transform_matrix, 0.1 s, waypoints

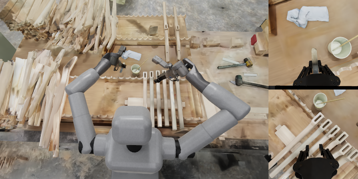R 471 -131 196, 31 39 -87, 79 -61 0, 33. L 648 132 91, 47 -13 -87, -27 -96 0, 18. Camera -146 -10 1117, 50 3 -87, 5 -100 -1
right matrix: 0.532 0.789 0.307 0.471 0.683 -0.614 0.395 -0.131 0.500 0.000 -0.866 0.196; gripper: 0.033
left matrix: 0.841 -0.268 0.470 0.648 -0.233 -0.963 -0.132 0.132 0.488 0.001 -0.873 0.091; gripper: 0.018

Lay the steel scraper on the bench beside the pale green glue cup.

right matrix: 0.527 0.793 0.304 0.471 0.691 -0.609 0.390 -0.131 0.495 0.004 -0.869 0.197
left matrix: 0.845 -0.253 0.470 0.656 -0.222 -0.967 -0.122 0.133 0.486 -0.001 -0.874 0.071; gripper: 0.000
